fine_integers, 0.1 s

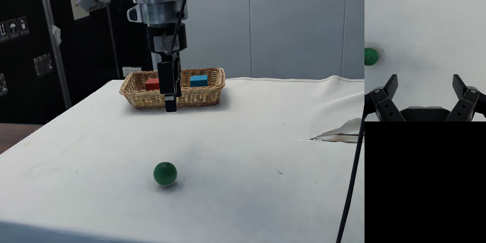R 513 40 108, -1 1 -100, 20 -98 -1, 88. Camera 244 770 388, 31 -87 -38, -95 -29 -9
51254,3979,10768,-31169,-3188,98,8760

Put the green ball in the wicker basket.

50484,9928,10608,-31194,-3145,105,8760
